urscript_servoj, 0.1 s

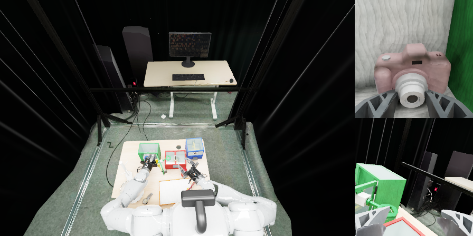R joints -78 -44 25 -117 17 -5 -28, 380 32 238, 77 64 -2, 63 -74 25, 55. L joints 73 -38 -33 -74 -57 -19 6, 519 283 62, 91 -24 -34, -25 -97 0, 26. Camera -57 72 1274, 64 -1 -77, -3 -100 -1
servoj([-1.3688, -0.7618, 0.4383, -2.0446, 0.2953, -0.0880, -0.4803]) # right
rq_move(78) # right
servoj([1.2695, -0.6638, -0.5740, -1.2952, -0.9973, -0.3341, 0.1025]) # left
rq_move(170) # left

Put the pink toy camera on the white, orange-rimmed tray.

rq_move(76) # right
servoj([1.2762, -0.6203, -0.5796, -1.3484, -1.0135, -0.3217, 0.1096]) # left
rq_move(255) # left
